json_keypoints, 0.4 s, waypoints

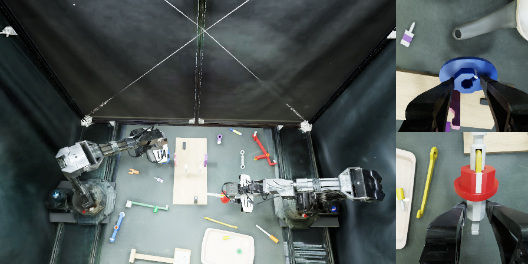R 14 -163 112, -1 49 -87, 100 0 -1, 22. L 218 152 76, 1 0 -100, 97 23 1, 34. Camera -218 11 1249, 43 -1 -90, 2 -100 2
{"right": {"points": [15.1, -221.8, 216.6, -7.0, -163.2, 112.1, 35.0, -163.3, 111.6]}, "left": {"points": [217.5, 152.1, 196.3, 244.6, 158.4, 76.5, 192.2, 145.9, 76.1]}}

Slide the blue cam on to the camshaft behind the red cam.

{"right": {"points": [14.6, -198.1, 239.3, 3.5, -168.3, 123.1, 23.5, -168.2, 123.0]}, "left": {"points": [168.3, 163.9, 249.3, 193.2, 140.6, 133.8, 173.8, 144.0, 130.7]}}
